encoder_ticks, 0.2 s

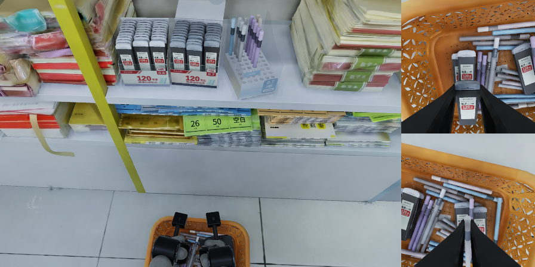R joints 10 -14 -6 -74 -20 49 -3, 485 -62 101, 35 6 -94, 18 -98 0, 7. L joints 5 -15 -4 -66 -18 55 -2, 467 64 93, 21 -5 -98, -18 -98 1, 32. Torso joints 146. Base. Camera 275 -25 1078, 56 3 -83, 5 -100 0
2163,1893,1985,1211,1818,2609,2015,7,2103,1883,2002,1296,1845,2677,2026,32,146,0,0,2048

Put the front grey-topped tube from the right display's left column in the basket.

2162,1893,1994,1228,1817,2572,2015,3,2101,1882,2011,1312,1842,2644,2026,25,146,0,0,2048
